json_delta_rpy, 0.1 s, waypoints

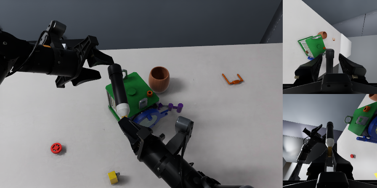R 256 32 239, 78 63 0, 9 -12 -99, 12. L 397 87 278, 35 -73 -59, 4 -62 79, 51. Camera -8 16 719, 59 -4 -81, -6 -100 0

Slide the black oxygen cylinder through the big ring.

{"right": {"position": {"x": 0.4, "y": 0.0, "z": -0.2}, "rotation": {"roll": -0.4, "pitch": 0.3, "yaw": -0.3}, "grip": 0.00}, "left": {"position": {"x": 6.4, "y": -19.4, "z": -16.7}, "rotation": {"roll": 2.0, "pitch": 0.5, "yaw": 0.4}, "grip": 0.52}}
